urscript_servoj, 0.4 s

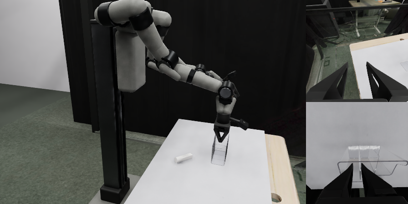R joints -6 -31 15 -62 -25 73 6, 487 -50 83, -1 2 -100, -4 -100 -1, 21. L joints 22 26 11 -113 11 25 -22, 535 283 190, 84 -22 -50, -26 -97 0, 49. Torso joints 684. Base. Camera 522 -1132 644, -30 89 -34, 95 32 0
servoj([-0.1015, -0.5486, 0.2701, -1.0861, -0.4389, 1.2811, 0.1102]) # right
rq_move(196) # right
servoj([0.3814, 0.4566, 0.1916, -1.9697, 0.1964, 0.4332, -0.3819]) # left
rq_move(118) # left
set_torso([0.684])
set_base([0.000, 0.000, 0.0000])

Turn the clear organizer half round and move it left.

servoj([-0.1080, -0.5486, 0.2752, -1.0806, -0.4405, 1.2780, 0.1176]) # right
rq_move(255) # right
rq_move(114) # left
set_base([0.000, 0.000, 0.0007])
